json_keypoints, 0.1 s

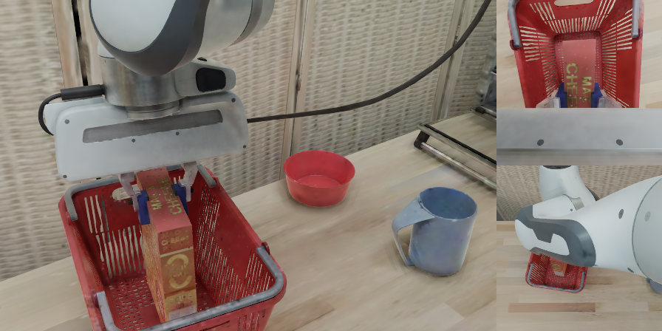R 417 304 181, -20 5 -98, 23 97 0, 28. Camera -75 512 558, 72 -47 -52, -54 -84 1
{"arm": {"points": [440.2, 298.5, 298.7, 411.1, 280.7, 181.1, 422.3, 327.3, 181.1]}}

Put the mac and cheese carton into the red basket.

{"arm": {"points": [440.4, 298.5, 284.3, 412.5, 282.5, 166.6, 422.6, 325.3, 166.7]}}
